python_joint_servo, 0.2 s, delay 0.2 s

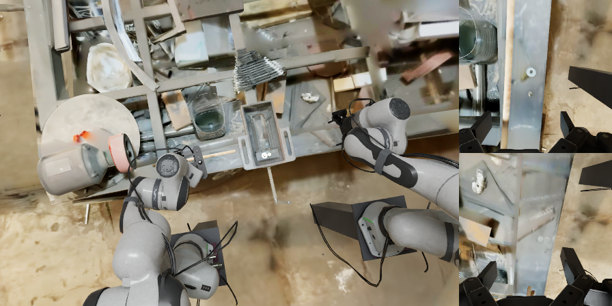R joints -7 -14 28 -157 33 145 74, 371 -239 143, 0 21 -98, -99 -14 -3, 88. L joints -27 -14 25 -169 13 158 69, 332 362 88, 2 -2 -100, -99 -10 -2, 88. Camera 230 204 1361, 11 -2 -99, -17 -99 0
right.servo_j([-0.119, -0.241, 0.483, -2.736, 0.568, 2.527, 1.299])
right.gripper.move(0.088)
left.servo_j([-0.473, -0.239, 0.442, -2.953, 0.223, 2.751, 1.207])
left.gripper.move(0.088)

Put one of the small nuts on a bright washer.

right.servo_j([-0.116, -0.156, 0.496, -2.705, 0.622, 2.575, 1.357])
left.servo_j([-0.532, -0.140, 0.460, -2.921, 0.191, 2.798, 1.286])
